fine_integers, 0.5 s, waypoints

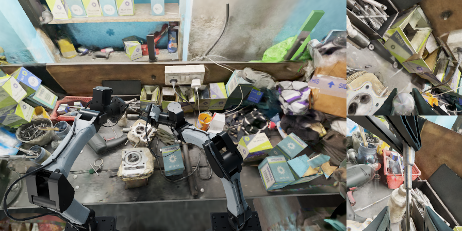R 448 99 190, 34 94 -9, 89 -29 35, 34. L 453 167 239, 68 -33 -66, 41 -57 71, 14. Camera -98 -24 965, 57 -3 -82, -3 -100 1
44776,9854,19035,-13904,-14055,-16326,3376,45335,16737,23884,22284,9134,7343,1390

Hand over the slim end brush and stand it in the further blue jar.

42042,4052,21239,-13870,-13999,-16374,3436,45708,21329,27289,22465,8588,7895,0
